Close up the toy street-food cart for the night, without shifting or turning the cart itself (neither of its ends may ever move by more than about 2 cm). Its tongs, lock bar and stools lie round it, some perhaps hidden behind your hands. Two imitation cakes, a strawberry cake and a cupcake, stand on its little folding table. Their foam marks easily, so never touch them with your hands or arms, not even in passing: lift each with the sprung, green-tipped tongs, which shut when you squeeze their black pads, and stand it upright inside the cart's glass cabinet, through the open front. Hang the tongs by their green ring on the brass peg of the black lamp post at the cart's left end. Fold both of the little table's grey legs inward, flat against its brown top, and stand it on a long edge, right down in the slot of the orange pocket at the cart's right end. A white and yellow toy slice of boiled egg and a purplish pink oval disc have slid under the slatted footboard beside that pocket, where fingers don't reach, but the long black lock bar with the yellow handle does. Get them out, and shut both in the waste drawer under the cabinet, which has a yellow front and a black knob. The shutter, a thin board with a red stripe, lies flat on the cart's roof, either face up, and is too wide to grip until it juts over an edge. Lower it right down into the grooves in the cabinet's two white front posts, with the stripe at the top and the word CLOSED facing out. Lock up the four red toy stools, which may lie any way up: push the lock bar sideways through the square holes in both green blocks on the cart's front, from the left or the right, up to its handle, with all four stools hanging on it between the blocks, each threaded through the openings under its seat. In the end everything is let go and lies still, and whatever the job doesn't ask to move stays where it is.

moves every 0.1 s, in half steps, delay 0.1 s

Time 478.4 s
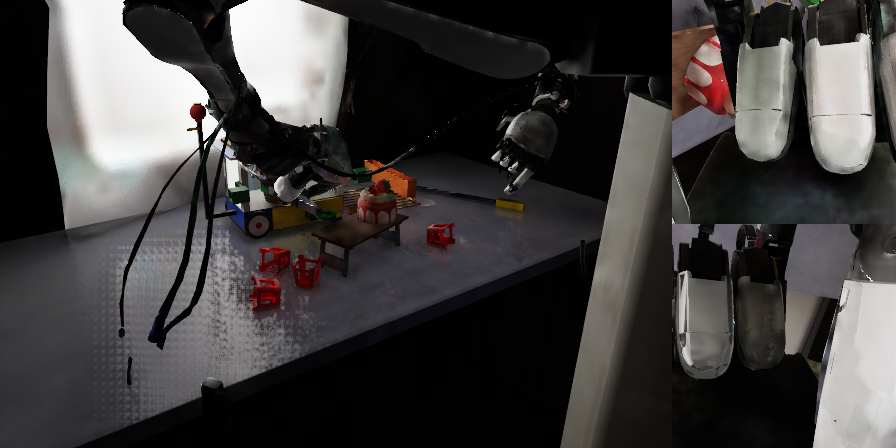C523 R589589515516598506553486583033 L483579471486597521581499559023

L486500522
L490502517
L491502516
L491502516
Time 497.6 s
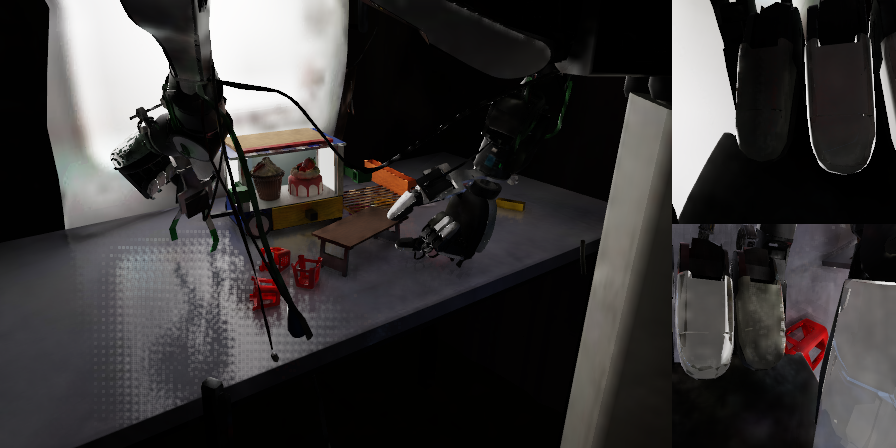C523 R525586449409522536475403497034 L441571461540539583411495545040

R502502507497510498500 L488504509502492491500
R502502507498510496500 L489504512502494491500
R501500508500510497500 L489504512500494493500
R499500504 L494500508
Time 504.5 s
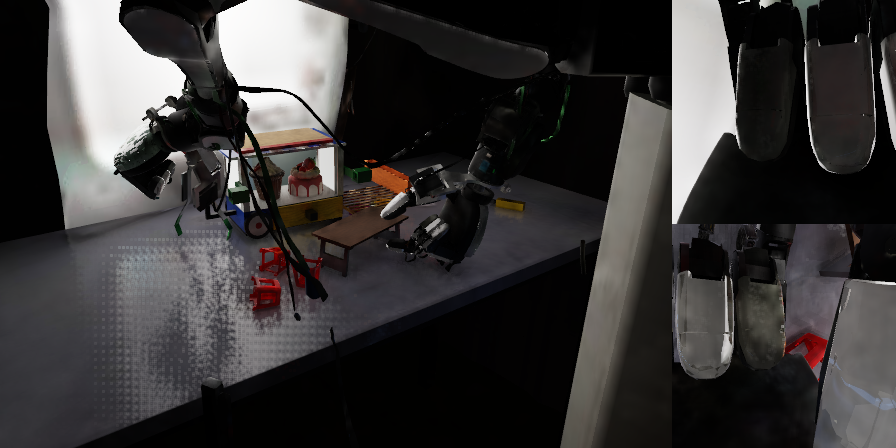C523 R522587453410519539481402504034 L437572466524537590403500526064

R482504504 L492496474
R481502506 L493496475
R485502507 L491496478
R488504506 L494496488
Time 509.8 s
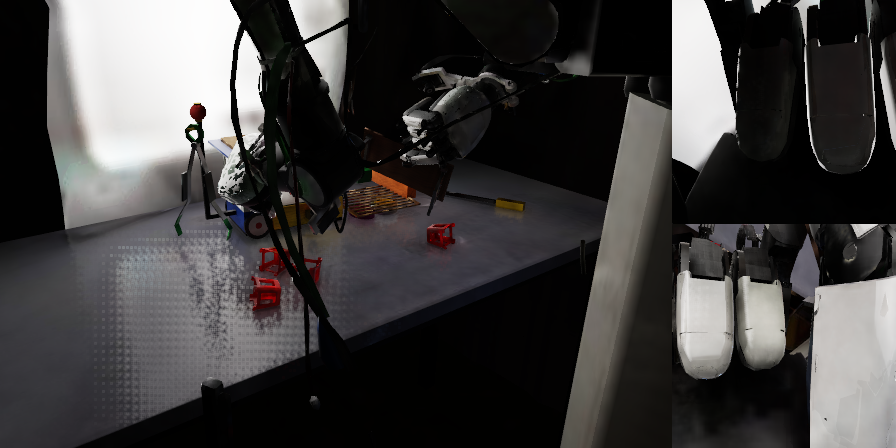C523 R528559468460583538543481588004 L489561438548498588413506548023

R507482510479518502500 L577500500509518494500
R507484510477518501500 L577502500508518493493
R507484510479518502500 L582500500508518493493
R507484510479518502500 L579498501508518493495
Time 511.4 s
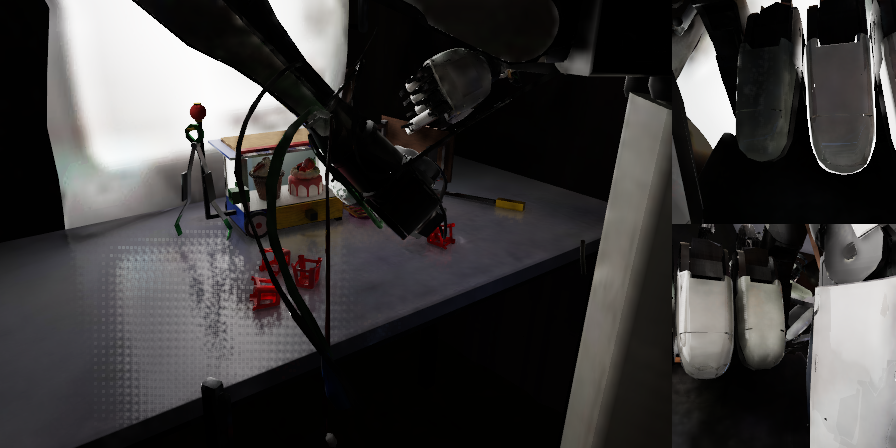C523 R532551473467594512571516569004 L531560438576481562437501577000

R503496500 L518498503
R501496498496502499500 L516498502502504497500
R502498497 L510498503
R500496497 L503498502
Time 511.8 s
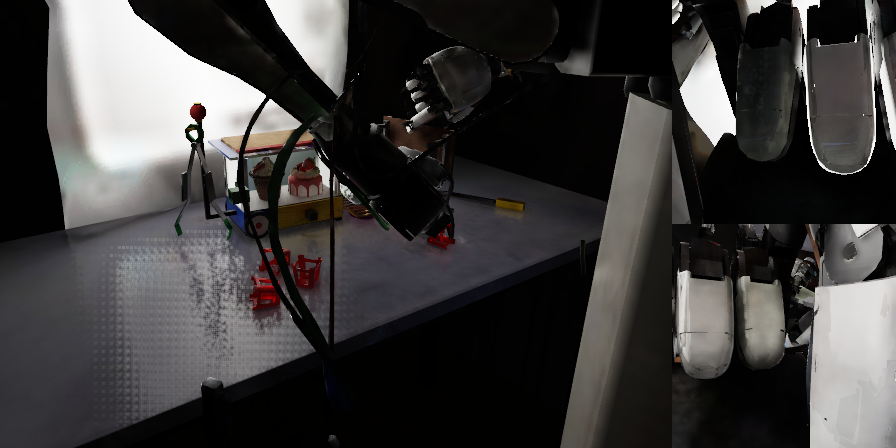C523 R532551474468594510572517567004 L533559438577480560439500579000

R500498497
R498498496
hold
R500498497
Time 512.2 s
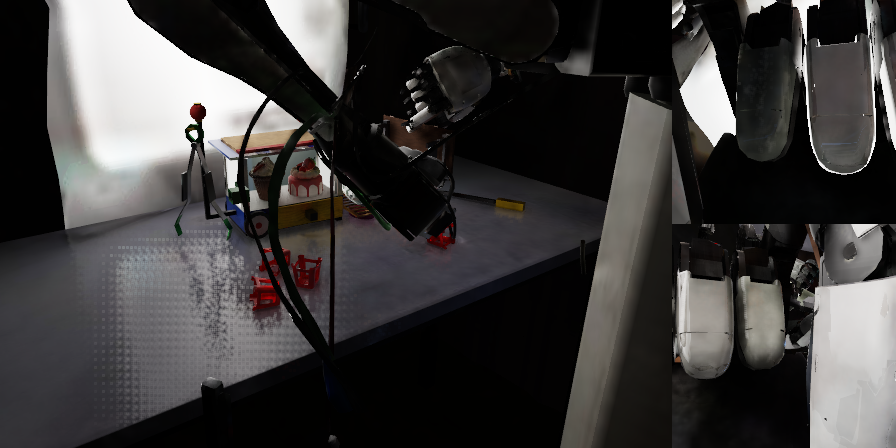C523 R532551474468594510572517567003 L534559438577479560439501579000

hold
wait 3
L515504516
L531506532
L531502542
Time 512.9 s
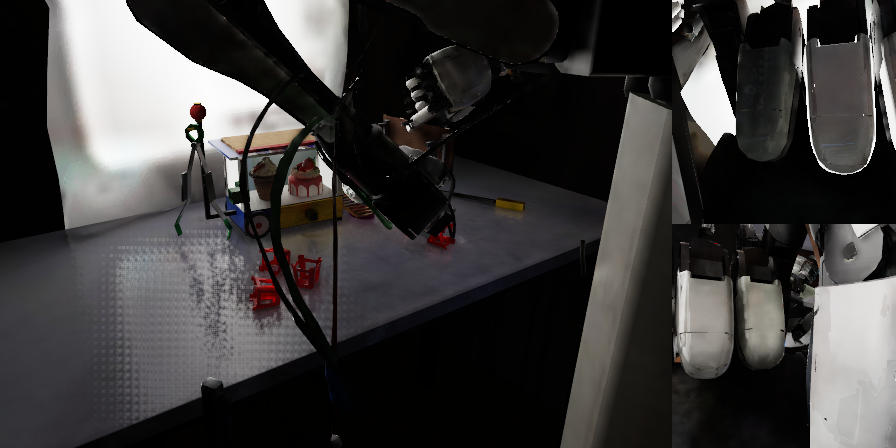C523 R532551473468594510572518567003 L534560440577481561438500579000

L523498547503504492500
L501498550504502495500
L484498553
L479498552
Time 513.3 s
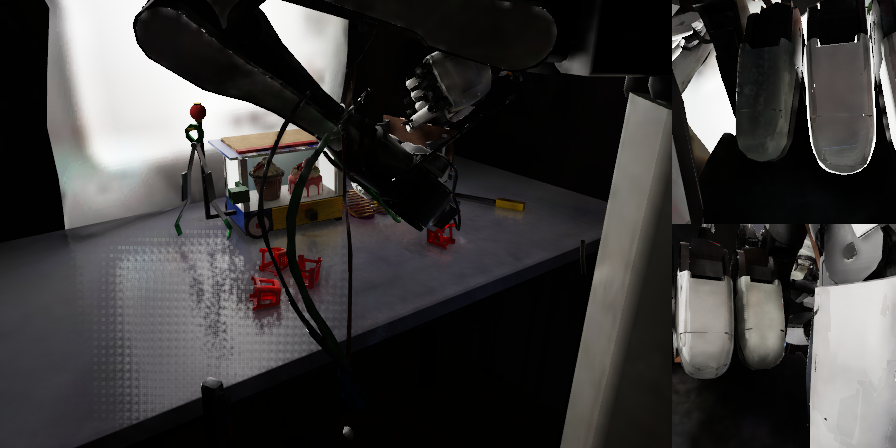C523 R532551474468594511572517567003 L537561449577478560439502579000

L482496551
R499500494 L490494547
R499500494 L496494546
L506496542
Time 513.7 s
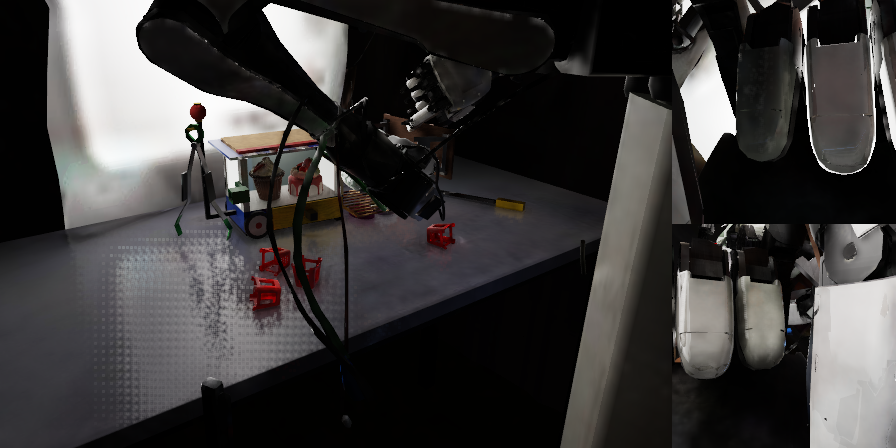C523 R532551474468594511573517566003 L534560458577478560439501579000

L516496539
L520496527
L520496517
L519498511
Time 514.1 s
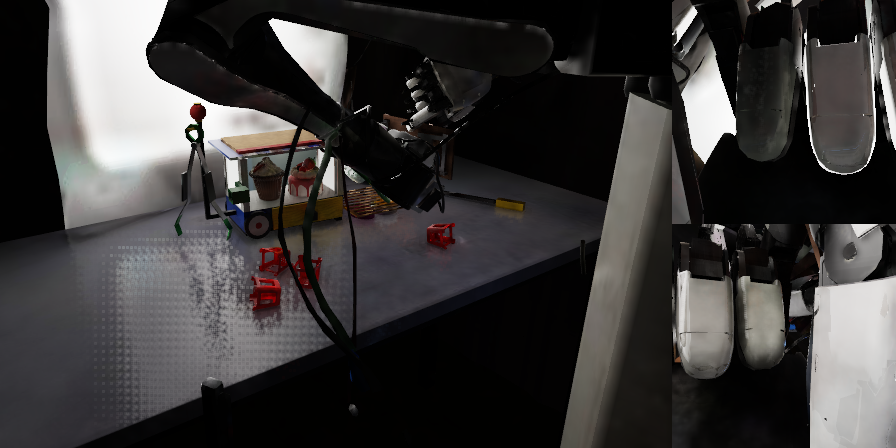C523 R532551474468594511573517567003 L535560464577478560439500579000

L517498510
L512498507
L510498503
L485500484
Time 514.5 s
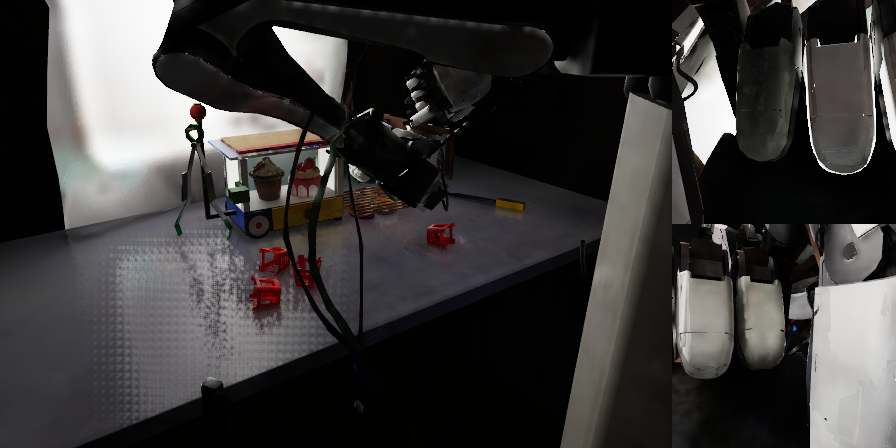C523 R532551474468594511573517566003 L536560465577478560438500579000

L459500468
L447502464
R499502504 L428510470495498506500
R501502506 L420508474496498505500
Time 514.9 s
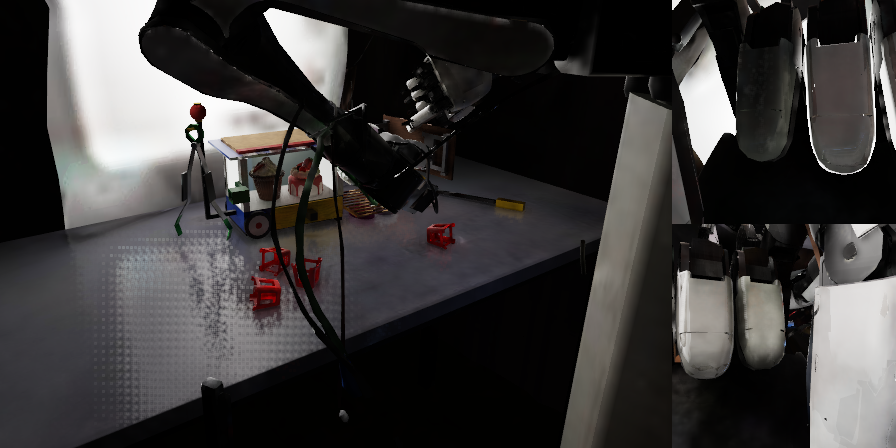C523 R532551473468594510572518567003 L531559461577475558440501580000

R501500506 L439506482498498506500
R502500504 L439508515497496508500
L445504541
L448500551
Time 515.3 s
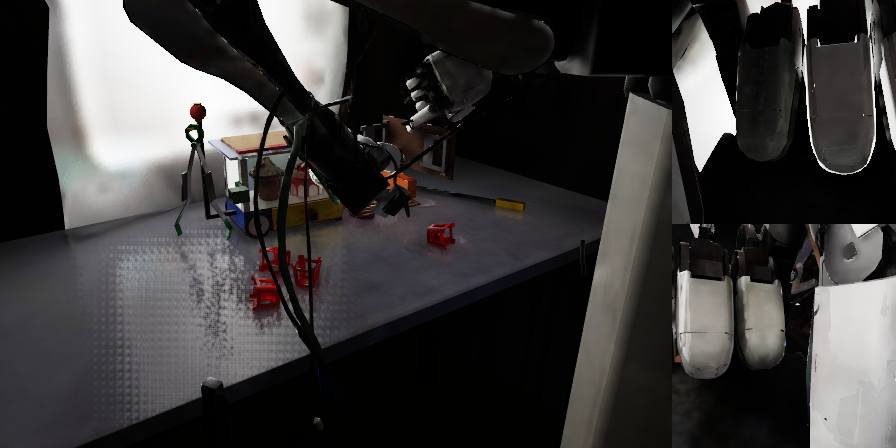C523 R532551473468594510572518567003 L521560460578477559440502580000

L446498557
L448500561
L448498564
L453500565
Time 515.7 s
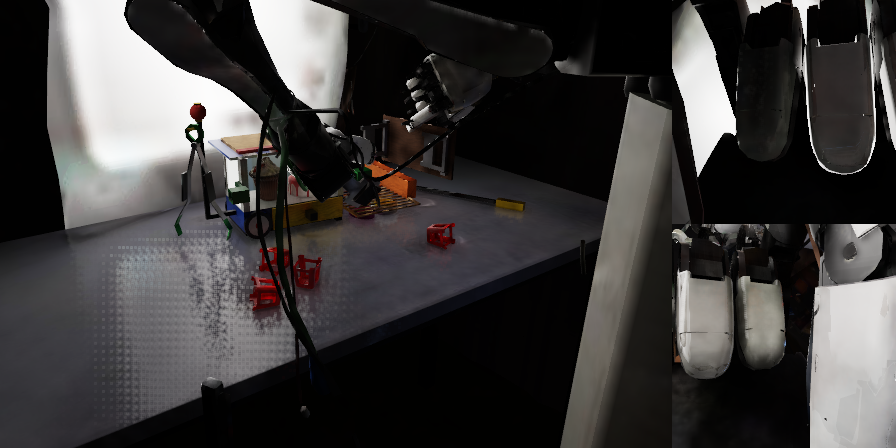C523 R532551473468594510572518567003 L511560471578478559440501580000

L454500566
L459500562
L493500550
L526500539
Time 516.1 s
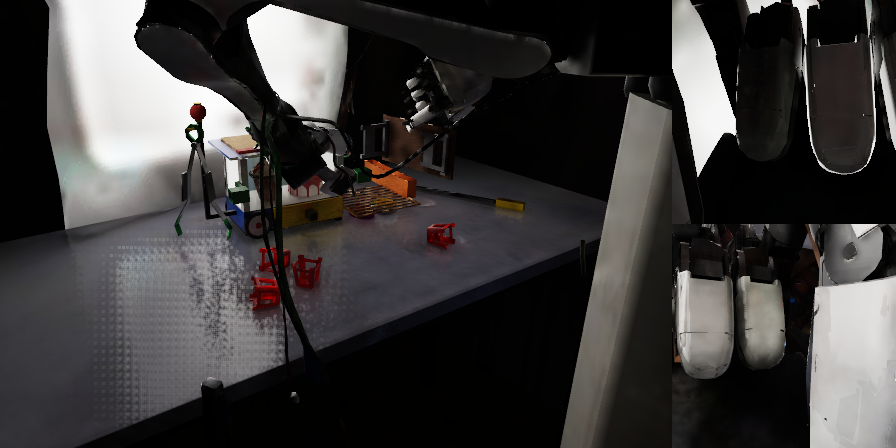C523 R532551473468594510572518567003 L502560482577478560439501579000

L554500507
L566498484
L565498466
L560502459
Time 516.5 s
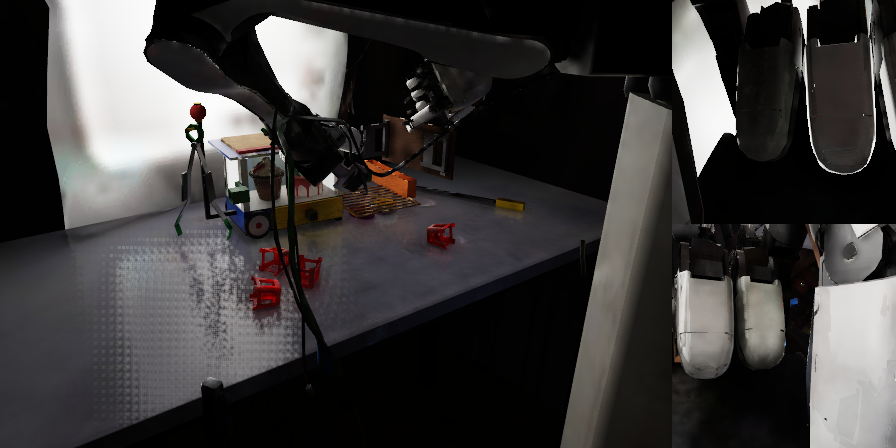C523 R532551473468594510572518567003 L509560484577478560438499579000

L560502462
L554502470
L540502480
L536502492
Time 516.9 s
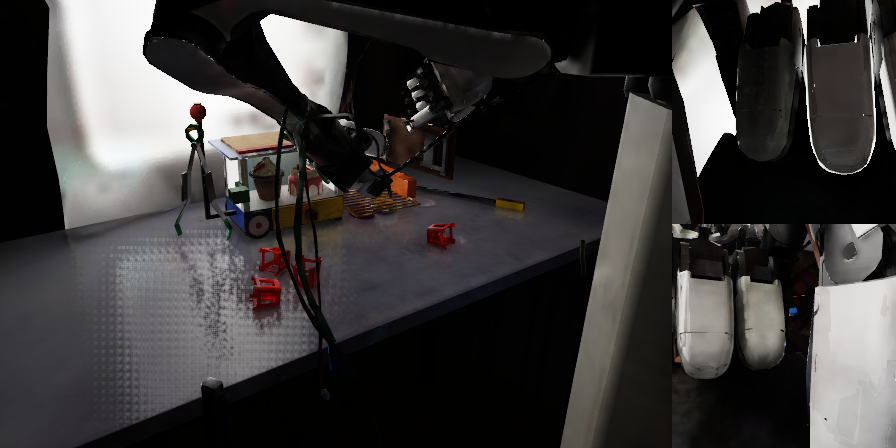C523 R533551473468594510572517567003 L518560478577478560439499579000

L534502498
L533500499
L530500500
L525498503
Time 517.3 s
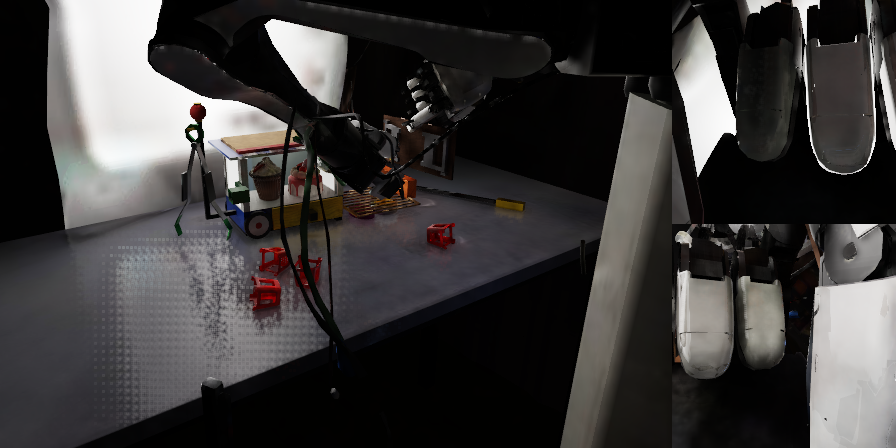C523 R533551473468594510572517567003 L522560478577479560438500579000

L522498507
L519498504
L518498506
L518500506
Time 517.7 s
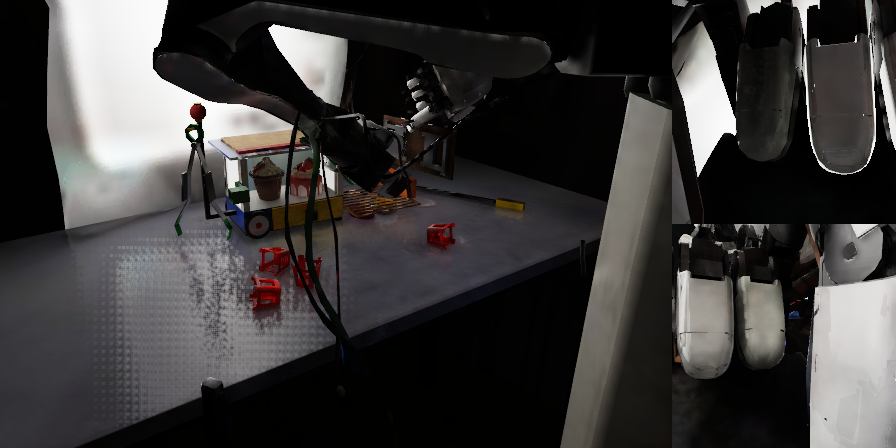C523 R532551473468594510572517567003 L525560479577478560439500579000

L515500503
L513500502
L513500499
L513500499
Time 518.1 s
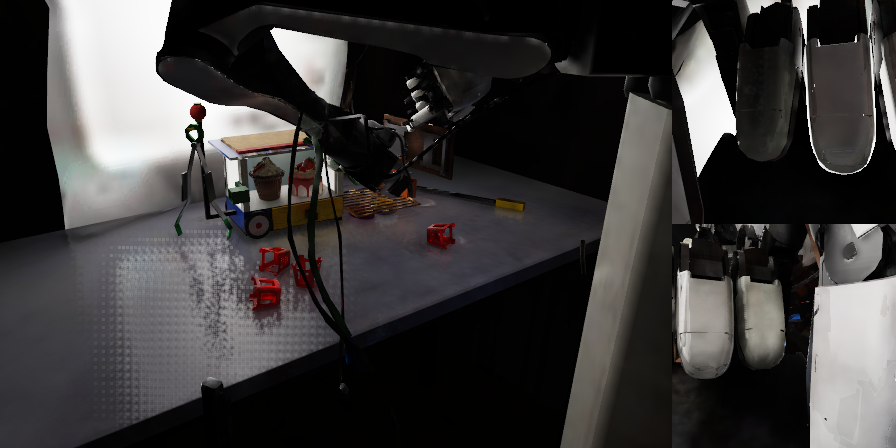C523 R533551474468594511573517566003 L525560479576479561438500578000

L511500498
L511500498
L511500498
L511500498
L508500499
L508498499
L507498498
L507500498
L507498498
L506498499
R496506529502502501500 L485500484
R495514558503506502500 L464500468
R494518570502508501500 L453504463
R498524580501512498500 L426514468498492506500
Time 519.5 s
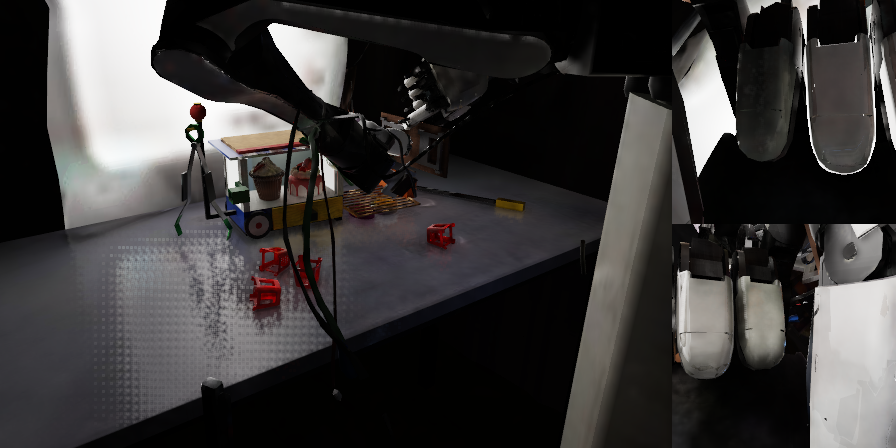C523 R531551478465593512572519567003 L528559476579475555443501582000

R500524584501510498500 L410516474500488507500
R502522578501510498500 L411516479498488509500
R501522580501510498500 L425516490502492521514
R500522582501510498500 L440512498506498532506
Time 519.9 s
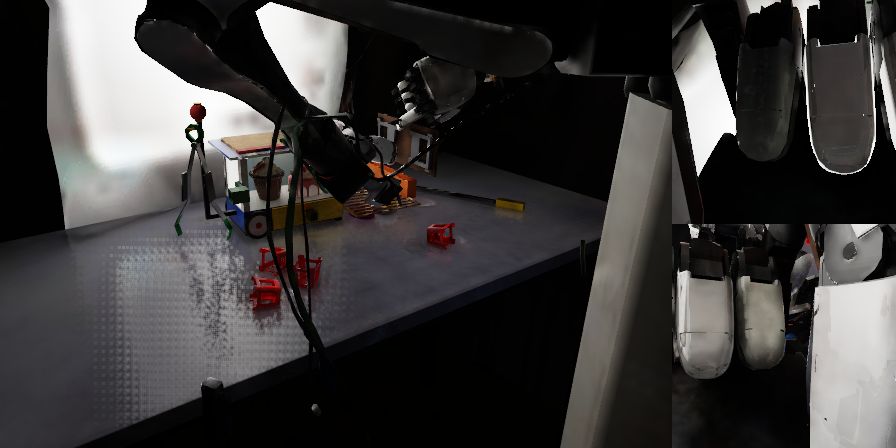C523 R530554491465593514574519564003 L520561470580476555444501583000

R499522579503510500500 L450508503508500530500
R501522580503510500500 L452508505507500528505
R501524583501510498500 L452510505508500530505
R501522580501510498500 L454510506508500530505
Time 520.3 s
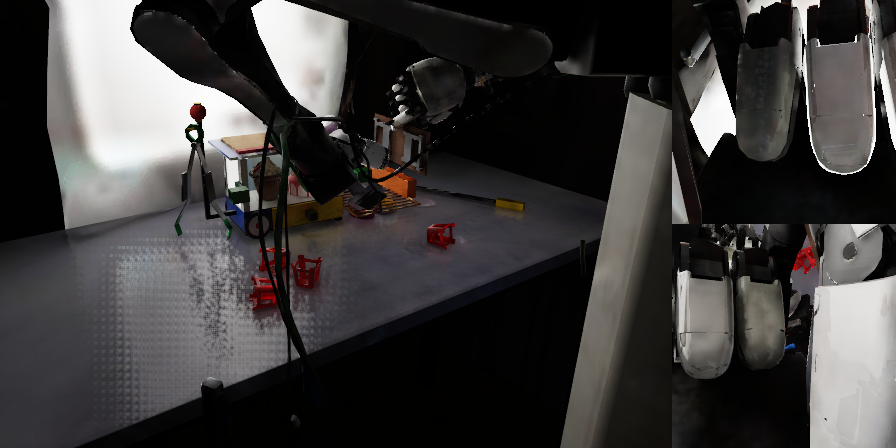C523 R529557504464592516577519561003 L518562470587489548450488586002

R501520580503510500500 L454510506509500529506
R500522582503510500500 L454510508508500530506
R500522577501510498500 L454510508507500528505
R501522580501510498500 L457508508507500528506
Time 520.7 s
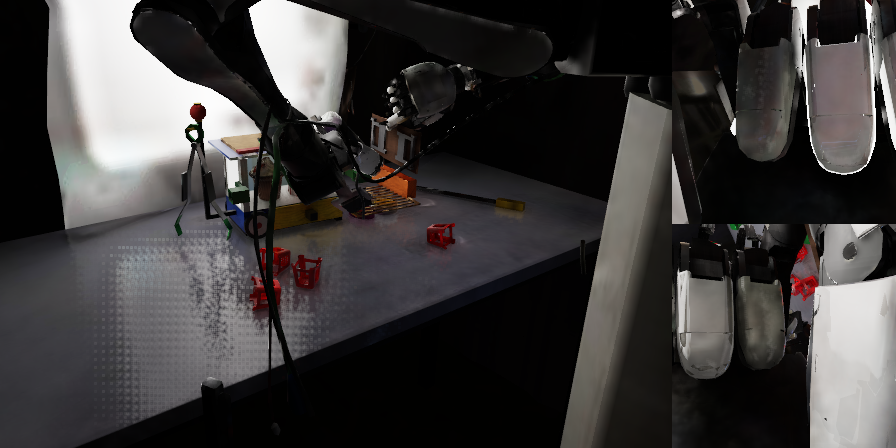C523 R528560517464591519579519558003 L516565470590503542459476588002

R500522582503510500500 L457506511510502530506
R500520577504510498500 L459504512510500527505
R503514550502506497500 L456506512512502531506
R505508524 L458510514513506537506
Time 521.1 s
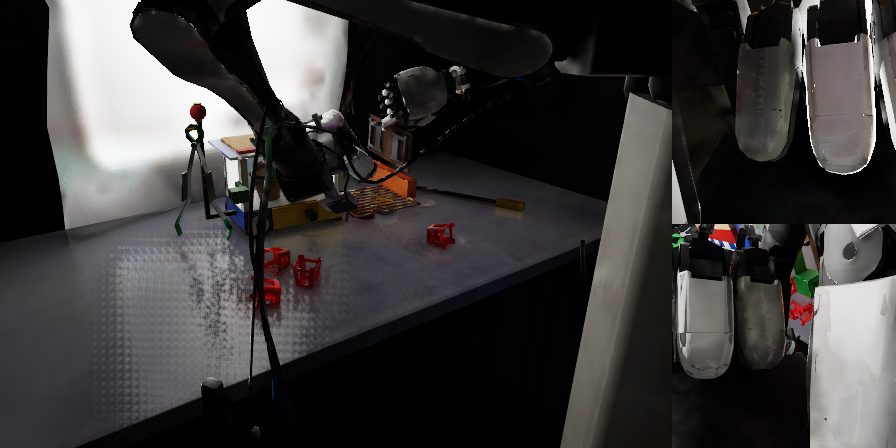C523 R527563530464591521581519555003 L513567471591518537471465589003

R507504510 L458512514513506539508
R508504509 L457510515512506538507
R511502513 L458508514512508538508
R511502513 L458508514513508539507
